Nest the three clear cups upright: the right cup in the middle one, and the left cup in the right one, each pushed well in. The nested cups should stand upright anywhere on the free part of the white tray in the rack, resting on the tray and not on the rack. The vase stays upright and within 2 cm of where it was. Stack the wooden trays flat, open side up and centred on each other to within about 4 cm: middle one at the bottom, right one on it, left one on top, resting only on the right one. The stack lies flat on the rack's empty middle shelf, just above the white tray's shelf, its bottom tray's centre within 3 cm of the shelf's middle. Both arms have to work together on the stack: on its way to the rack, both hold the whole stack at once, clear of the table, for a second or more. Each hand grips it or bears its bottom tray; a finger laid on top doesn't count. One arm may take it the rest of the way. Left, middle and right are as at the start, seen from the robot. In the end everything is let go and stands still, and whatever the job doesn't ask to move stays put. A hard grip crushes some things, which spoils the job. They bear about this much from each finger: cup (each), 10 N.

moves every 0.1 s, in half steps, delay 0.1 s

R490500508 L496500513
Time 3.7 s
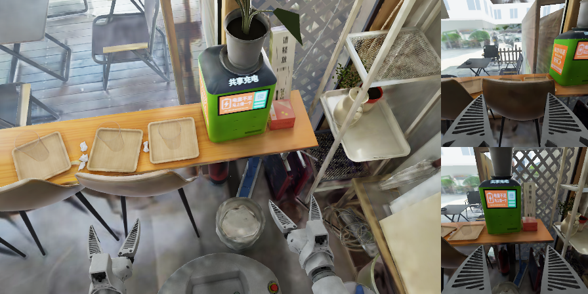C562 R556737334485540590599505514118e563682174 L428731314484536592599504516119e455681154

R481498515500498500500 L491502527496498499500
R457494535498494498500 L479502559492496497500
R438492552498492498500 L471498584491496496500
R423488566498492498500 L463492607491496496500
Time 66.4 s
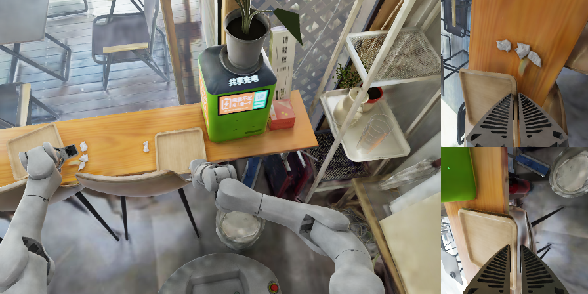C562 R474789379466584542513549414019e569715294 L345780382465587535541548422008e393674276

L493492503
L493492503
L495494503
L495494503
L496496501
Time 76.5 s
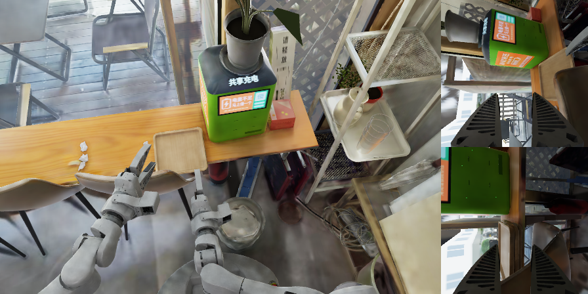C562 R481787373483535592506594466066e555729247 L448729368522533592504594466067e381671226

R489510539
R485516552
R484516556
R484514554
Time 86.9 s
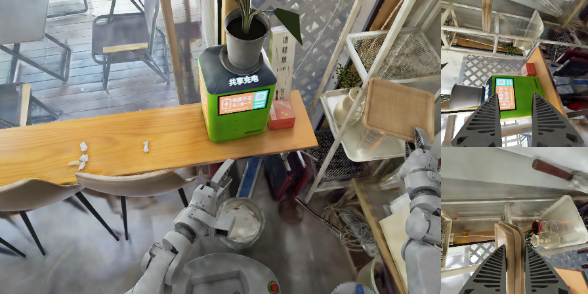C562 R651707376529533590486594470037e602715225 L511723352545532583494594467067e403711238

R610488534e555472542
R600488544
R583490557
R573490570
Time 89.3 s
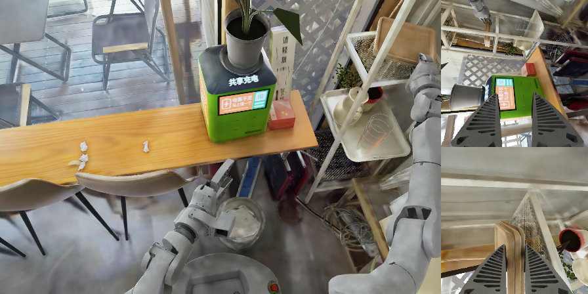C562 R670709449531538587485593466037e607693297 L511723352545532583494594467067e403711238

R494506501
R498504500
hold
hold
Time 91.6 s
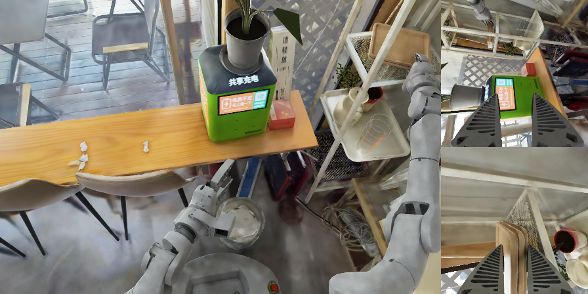C562 R669711449532541585488591460048e606692298 L511723352545532583494594467067e403711238

R494506477
R490508466
R485506457
R477506437
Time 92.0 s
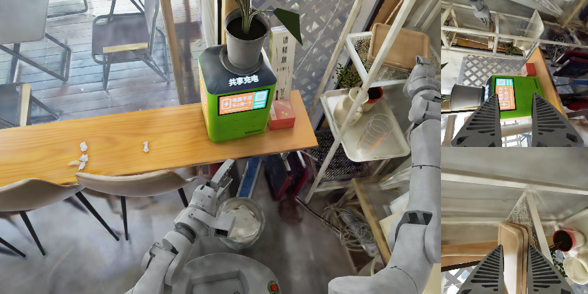C562 R668709443532540586488591461048e610695291 L511723352545532583494594466067e403711238

R471506422
R468514417
R465520421494498501500
R472524442493498503500e507522446
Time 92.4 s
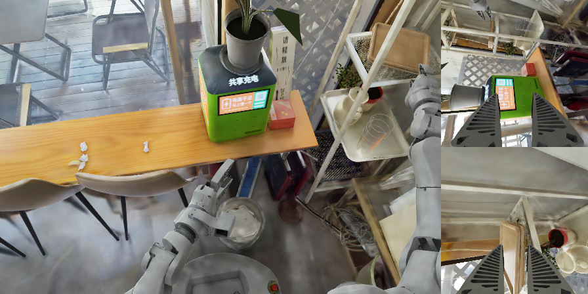C562 R663705429532539586489592462048e614700278 L511723352545532583494594466067e403711238

R479528460493498503500e502516466
R489518480
R495518491
R499514496
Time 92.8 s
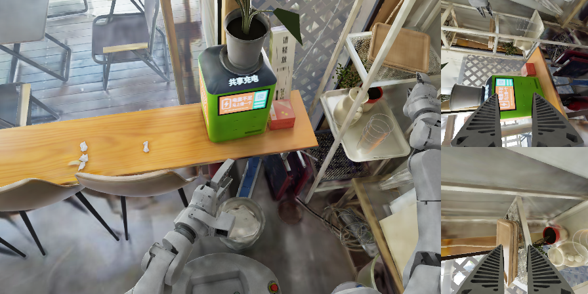C562 R661707424531541586488591461048e615702272 L511723352545532583494594466067e403711238

R499512496
R499512496
R499512496
R498508498
R498506500
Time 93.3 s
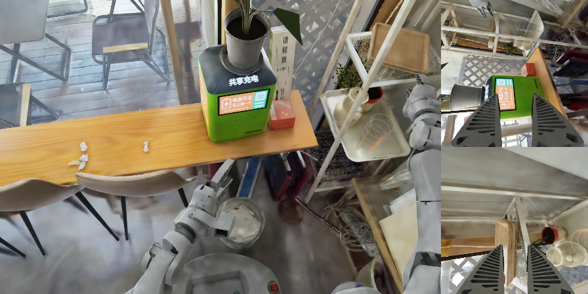C562 R661708424531542585488591460048e615702272 L511723352545532583494594466067e403711238

R498504500
hold
hold
hold
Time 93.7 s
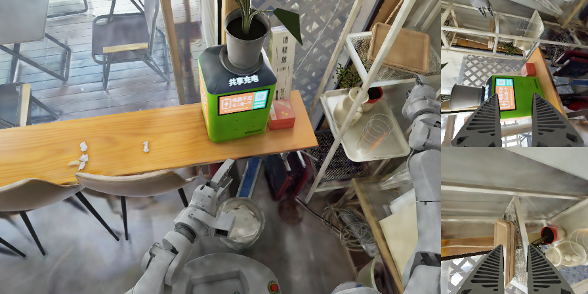C562 R661708424531542585488591460048e615702272 L511723352545532583494594466067e403711238

hold
hold
hold
hold
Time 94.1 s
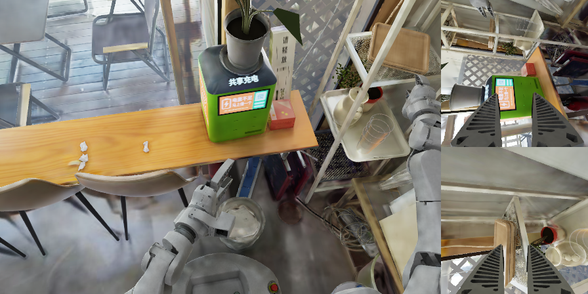C562 R661708424531542585488591460048e615702272 L511723352545532583494594466067e403711238

hold
hold
hold
hold
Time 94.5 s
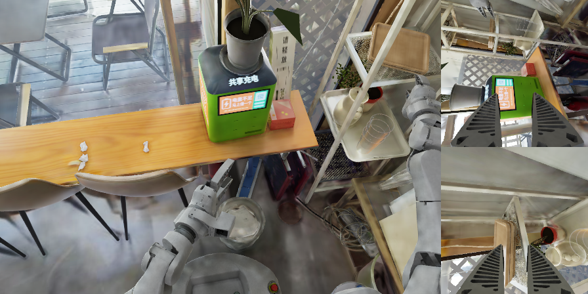C562 R661708424531542585488591460048e615702272 L511723352545532583494594466067e403711238

hold
hold
hold
hold
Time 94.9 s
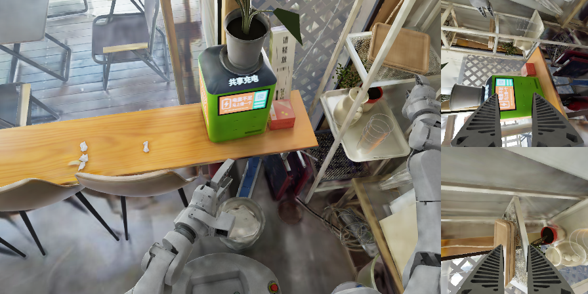C562 R661708424531542585488591460048e615702272 L511723352545532583494594466068e403711238

done
